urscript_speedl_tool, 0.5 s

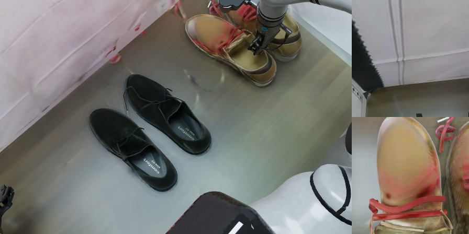R 218 954 473, 9 99 6, 72 -11 69, 10. L -373 841 77, -36 81 47, 79 -1 62, 66. Camera 1024, 0 96 29, 100 0 0

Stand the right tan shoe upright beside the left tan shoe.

speedl(in_tool([0.001, 0.000, -0.004, 0.01, -0.01, 0.00]), a=5) # right
rq_move(103) # right
speedl(in_tool([0.000, 0.000, 0.000, 0.00, 0.00, 0.00]), a=5) # left
rq_move(0) # left
